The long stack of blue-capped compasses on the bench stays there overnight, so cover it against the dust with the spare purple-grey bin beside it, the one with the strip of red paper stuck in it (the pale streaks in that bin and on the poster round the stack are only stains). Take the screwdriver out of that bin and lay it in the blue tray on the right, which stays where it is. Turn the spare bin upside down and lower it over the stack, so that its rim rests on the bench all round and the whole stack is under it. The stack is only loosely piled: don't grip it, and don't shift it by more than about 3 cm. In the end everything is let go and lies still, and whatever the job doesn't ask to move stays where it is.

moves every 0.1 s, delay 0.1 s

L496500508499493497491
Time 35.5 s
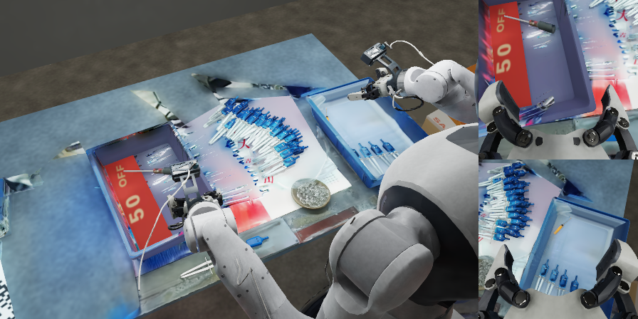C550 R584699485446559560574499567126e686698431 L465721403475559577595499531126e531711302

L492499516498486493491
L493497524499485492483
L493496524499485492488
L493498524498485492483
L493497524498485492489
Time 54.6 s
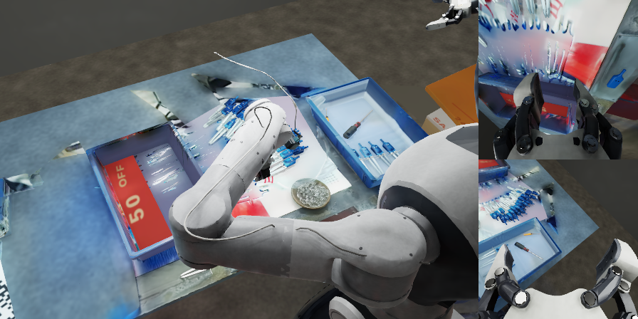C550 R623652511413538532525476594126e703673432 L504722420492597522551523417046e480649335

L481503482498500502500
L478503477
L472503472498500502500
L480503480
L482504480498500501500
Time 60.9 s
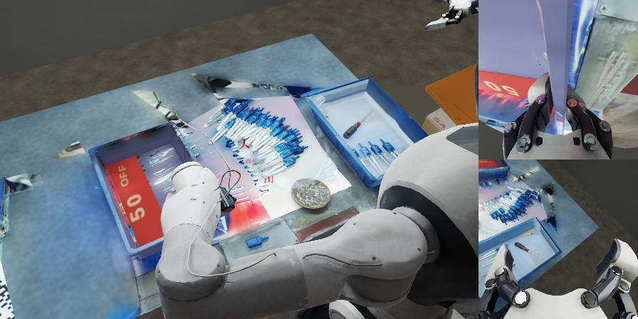C550 R623652511413538532525476594126e703673432 L461739385486598511547517413006e479644307

L496469510503498500495
L497464509503496499494
L495464511504496500494
L498468515505492496493
L503470519507487492492
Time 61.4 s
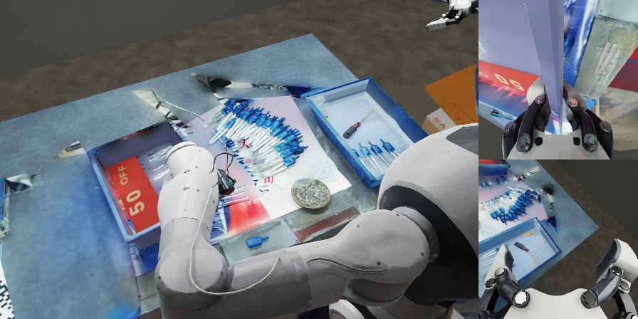C550 R623652511413538532525476594126e703673432 L463725388489599513552517416009e480640305

L502469522508484492492
L502469522508484492492
L503469523508485492492
L503468524509485491492
L503468525510486491492
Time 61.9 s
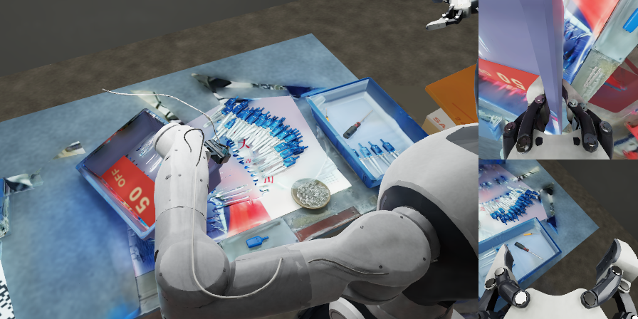C550 R623652511413538532525476594126e703673432 L467713397503597523574513435009e480638306

L503467527511487491492
L504467527512488490492
L505467528512488490492
L505467528513488490492
L505467528514488491492
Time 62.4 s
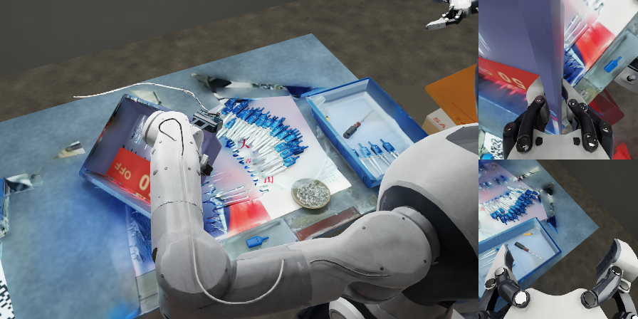C550 R623652511413538532525476594126e703673432 L472700409514590541589507455009e480636306

L505467527515489491492
L506468526514489490492
L507469527515490490492
L507470527515490490492
L507471526515491490492
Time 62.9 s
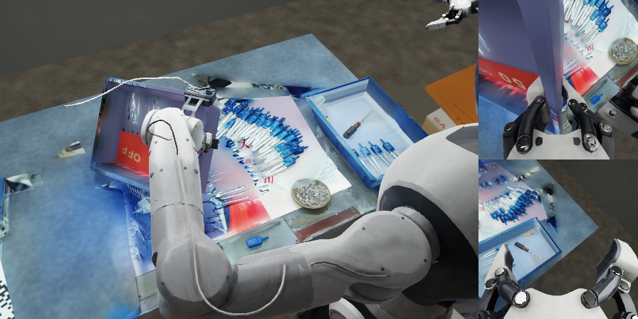C550 R623652511413538532525476594126e703673432 L476687422519575564596498473010e480636304

L507471525516491491492
L507472525516491491491
L508472525516492491491
L508473525516492491491
L508473525517492491491
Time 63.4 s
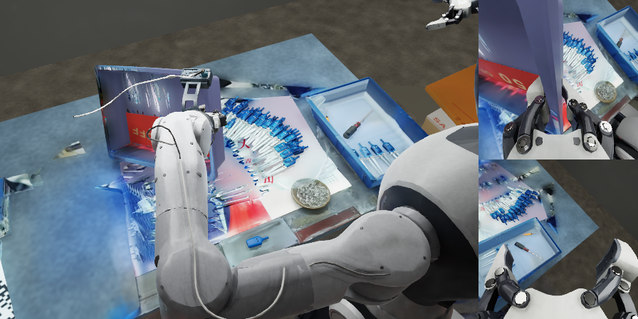C550 R623652511413538532525476594126e703673432 L481675434519552583598486486010e480638304

L508475524517493491491
L509476524516494490491
L508477524516494490492
L508476524517494491492
L508477523517494491492
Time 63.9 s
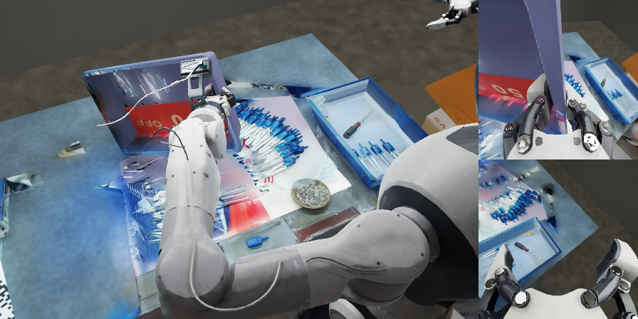C550 R623652511413538532525476594126e703673432 L485665446514523596596472493009e480640307

L509478523517494491492
L508480523517494490492e498516520
L508480522516495490492e498518522
L507481521516495490493
L505481521517494490493
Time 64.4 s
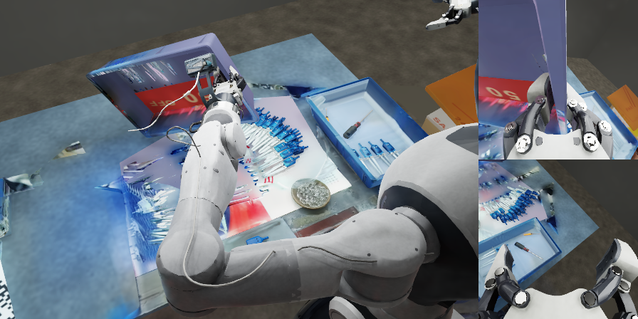C550 R623652511413538532525476594126e703672432 L490656457506494600590457492008e479647316

L505484521517494489494
L507484521516495489494
R485504499503494501500 L505486518514495489494
R471507499507489502500 L504487516513495490494
R473510499505490501500e496494507 L502490512510496493494
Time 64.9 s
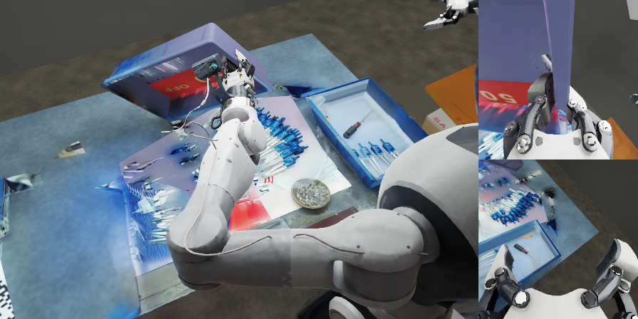C550 R619652511411535529520473594126e703671433 L493651466493469595581443487007e480656330

R473510499505490501494e493496510 L502490512510496493494
R467508499507488503494 L501489513512495491494
R472509498506490502495 L503490511511496492494e512520522
R471507498506489502500e500474507 L503492511510496492494e513521522
R469509499508490502500e497470510 L499492511511495490494
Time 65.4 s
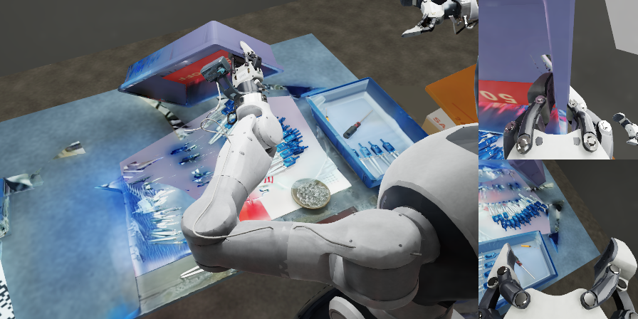C550 R604656510406529516504463593121e700668437 L496649473482456588573434482007e485664342

R477509500505490500500e496472509 L501493507507497493494
R481508500504490500500e494473509 L501494505505498496494
R475508500507488501494e487468515 L498493506508495494494
R466511500509485501494e477469522 L502493510511495490494
R466511499509485501500e474474523 L504495509509496491494
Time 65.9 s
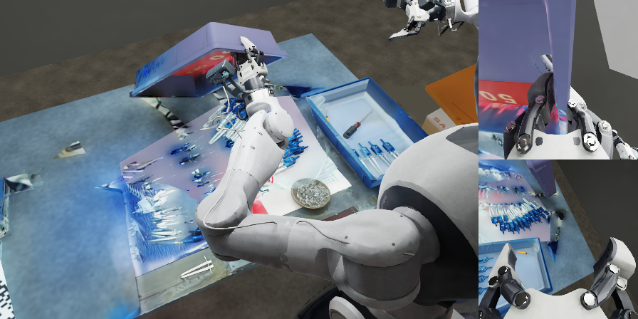C550 R595658510403525506495456590117e697659441 L496648476470448580565427477007e491671351

R463512499510483500500e467479526 L501496508508495491494
R462511500510484501500e462486526 L499497508509494489494
R471508501506489501500 L502498508508495491494
R474509502506491501494 L501499507507495491494
R472510501506490501494 L498499505507494490494
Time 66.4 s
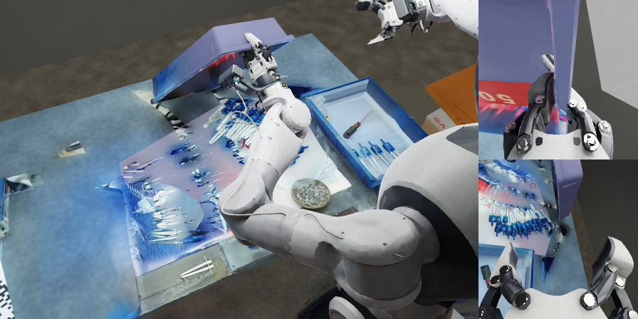C550 R578662509404523486475443578114e683652452 L498649481454445570554420472007e501676361

R472510499505490501500 L500499505506495491494
R484506501503495501500 L501498503504497495494e516508509
R488505502502497501500 L498498502503497496494e514507507
R488505501503496501500e481491505 L497498501503496495494
R486506499503495500500e478489505 L499498501504497496494
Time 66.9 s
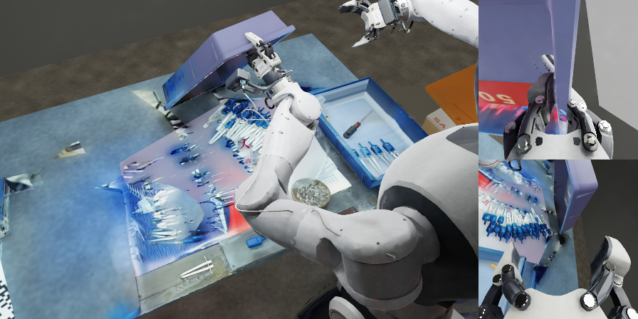C550 R568665509405521476468436570110e670652457 L498650483443447563546416470007e510680367

R490506501503496499500 L500497501503498497494
R491504501502497500500 L499498501502498497494
R493503501501498500500 L499497501502498498494
R494504500501498500500 L500497501503498498494
R494504500502498500500 L499496500503498498494e511505504
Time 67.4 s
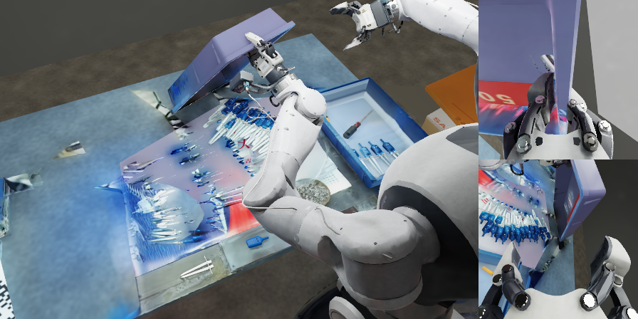C550 R563666508407522471464434566110e662649459 L498651483438448559541415469007e514680370

R493504500502497500500 L500496500502498498494e511506503
R494503500e487495501 L499498500
R497503501e493495500 L499497500
R500502501 L499495500
L499495500
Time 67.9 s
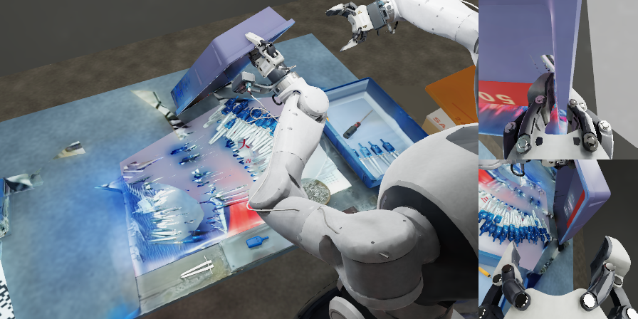C550 R561668508408522468462432563110e657648459 L498651484435449557539414468007e517682371

L500495500
L500495500
L500496500
L500498500
hold
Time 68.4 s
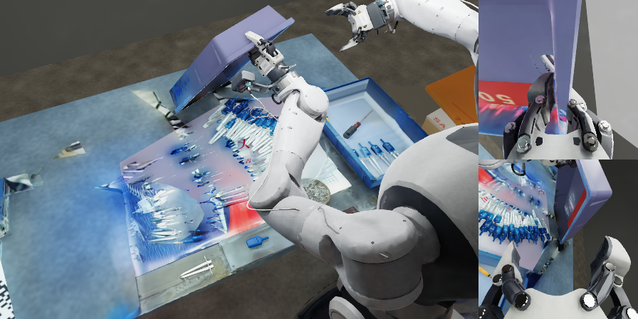C550 R561668508408522468462432563110e658648459 L498650484436449557540414468007e517682371

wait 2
R487498493506502501500 L501508498501499500494
R474496486512505501500 L502516497502498499494
R473493481511503502500 L503521498501498499494
R473492480511503502500 L504522498500498499494
R471494482512505502500 L503522497501497500494e518512500
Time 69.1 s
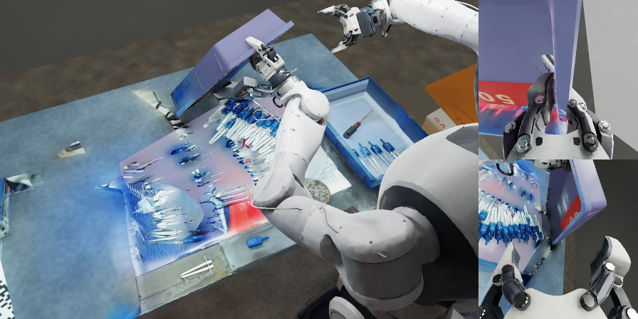C550 R552667505406525478467424555110e663647458 L499654482434447553540415466007e520683372

R474493481511503502500 L503521498e518512500
R474493481511503502500 L500520499
R471493483513505502500 L499516499499499499494
R473494482511504501500 L501511499
R473494481511504501500 L502511500
